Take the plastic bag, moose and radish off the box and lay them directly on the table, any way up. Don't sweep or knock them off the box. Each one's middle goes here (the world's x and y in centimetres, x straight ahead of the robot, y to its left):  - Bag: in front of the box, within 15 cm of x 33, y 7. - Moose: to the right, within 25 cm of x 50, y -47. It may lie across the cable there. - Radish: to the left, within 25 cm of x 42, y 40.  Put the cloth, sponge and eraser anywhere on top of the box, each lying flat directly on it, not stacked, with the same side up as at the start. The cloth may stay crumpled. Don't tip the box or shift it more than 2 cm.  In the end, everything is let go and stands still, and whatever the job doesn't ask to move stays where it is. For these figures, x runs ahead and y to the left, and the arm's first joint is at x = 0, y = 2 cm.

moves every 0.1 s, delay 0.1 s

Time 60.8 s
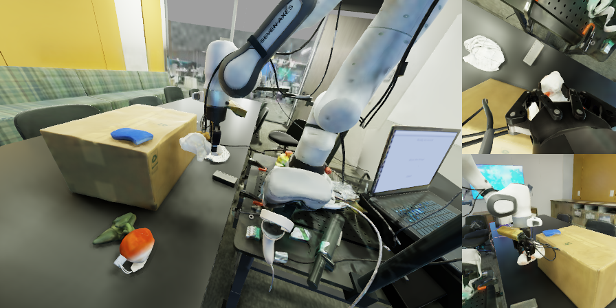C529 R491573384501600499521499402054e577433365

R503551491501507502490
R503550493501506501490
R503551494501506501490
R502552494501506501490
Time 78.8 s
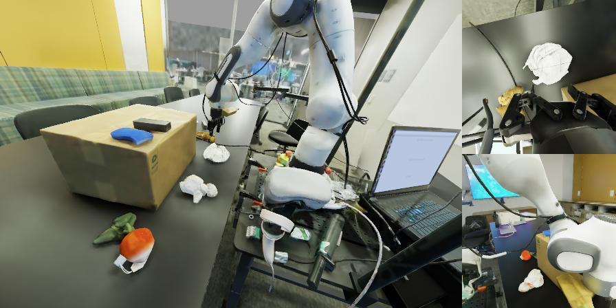C529 R486595472500600498459499409085e544452409

R499518515502501500500
R499518515
R500518515502501500500
R500517514
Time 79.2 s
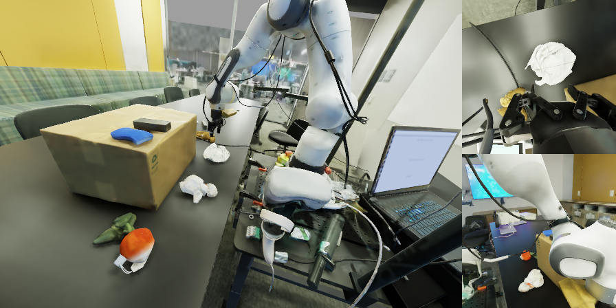C529 R486597474500600498457499410085e543454410

R499515512
R498513510
R498512508
R498511508
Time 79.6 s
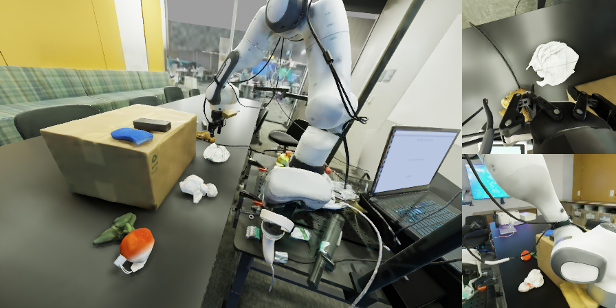C529 R487598475501600498456499410085e543455412

R498511507
R498510506
R498508504
R498504502
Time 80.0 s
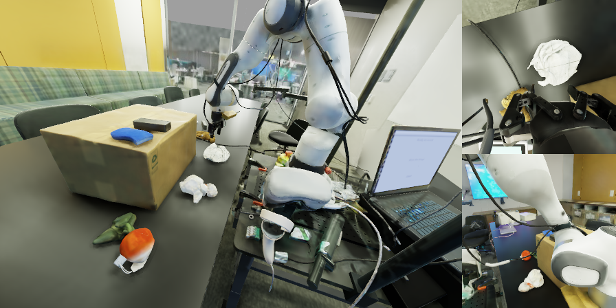C529 R487600477500600499457500410085e542456413

hold
R499498500
R500497499
R501497499
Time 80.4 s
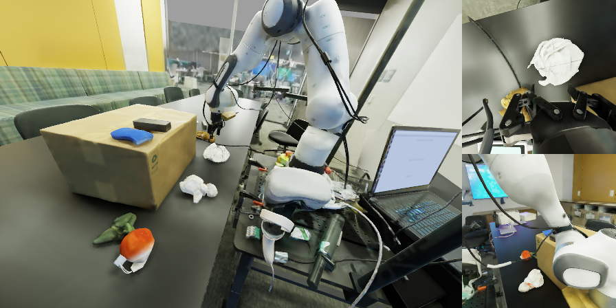C529 R486602477500600500457500410085e541457413

R502498499
R502498499
R502498498
R502498498
R501498498
R501498498
R501498498
R501498498
R502498498
R502499498
R502499498
R502500497
R502500498
R502500498
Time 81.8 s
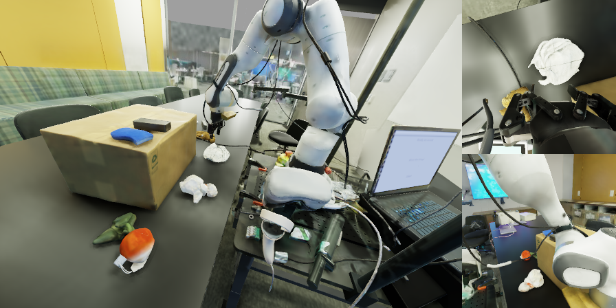C529 R486601478500600500457500410085e541457413

hold
hold
hold
hold
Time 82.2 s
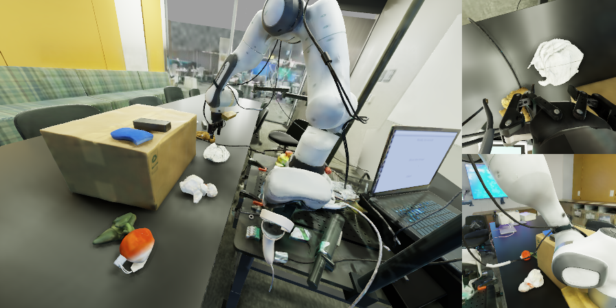C529 R486601477500600500457500410085e541457413

hold
R497512499500498500500
R494524498500494500500
R493535498500491501500
R491545501500490501500
R492551505501492501500
R492552509501495501500
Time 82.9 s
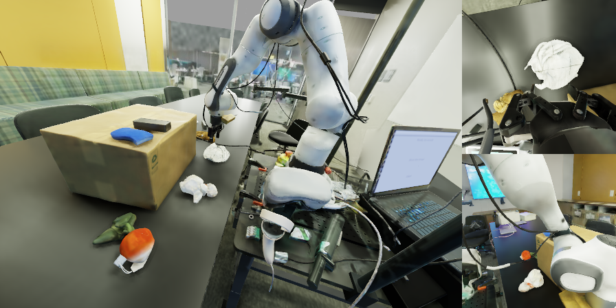C529 R486607474501600499463499407085e539460414

R491545511502497501500
R490537512502498502500
R490527512502498502500
R490519512
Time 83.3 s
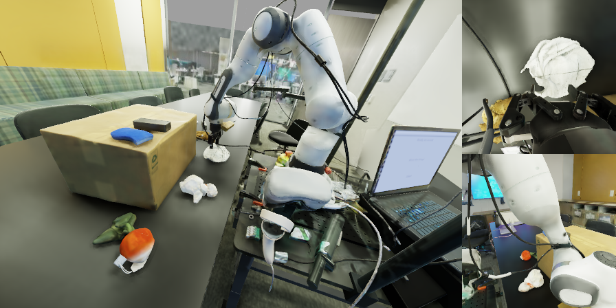C529 R487618474502600498465499406085e536466418

R491513511
R491510511
R492510510
R492511509
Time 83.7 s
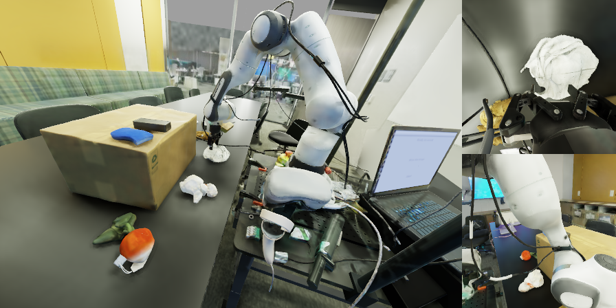C529 R486619474501600499465499406085e535468419

R492511508501499502460
R494511507501499501460
R496509506501499501460
R499508503501499500460
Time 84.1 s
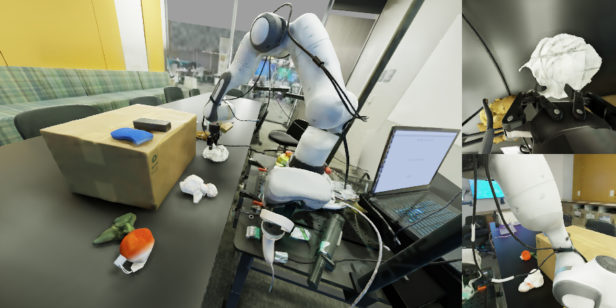C529 R484620476500600500466500406066e535469420

R500509499500499499460
R502510498500500499460
R503510499500500499460
R503510499500500499460
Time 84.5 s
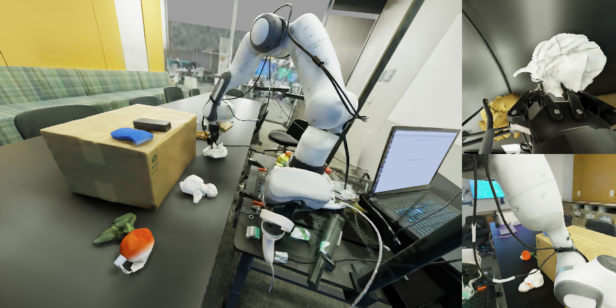C529 R484620477499600500466500406045e535469420

R503502498500500499460
R503495498
R503478498
R503462498
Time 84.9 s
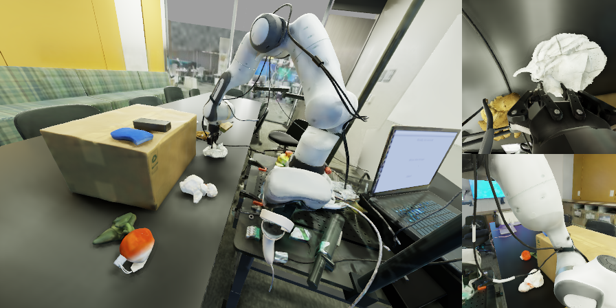C529 R483620477499600500466500406045e535468420

R504440497
R507422495
R509412491499494498490
R513431489499494497490
